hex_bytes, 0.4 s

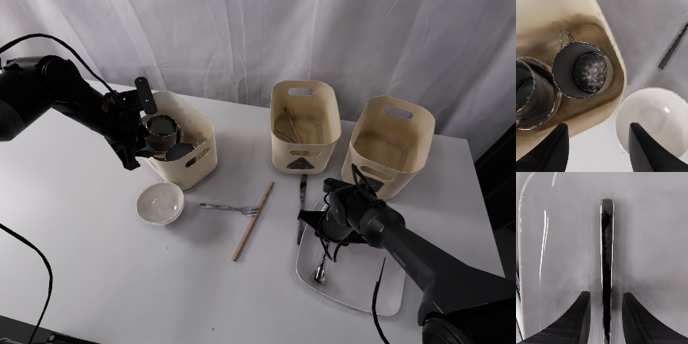R 170 614 250, 6 99 14, 93 0 -37, 22. L -232 427 376, 21 93 31, 37 22 -90, 41. Camera 641, 0 82 58, 100 0 0

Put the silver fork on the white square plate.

82C7595E685C8416E7C42800800800800800800941
